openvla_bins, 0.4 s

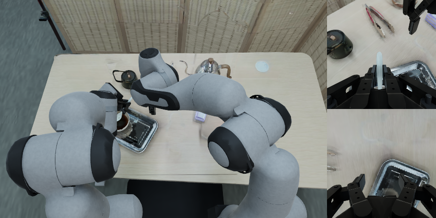R -44 -12 1132, 2 58 82, -8 82 -57, 62. L -176 -28 1142, 46 -5 88, 69 64 -33, 11. Camera 1140, 0 -45 -89

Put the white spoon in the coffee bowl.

206 141 105 137 132 133 185 128 136 144 128 128 128 0
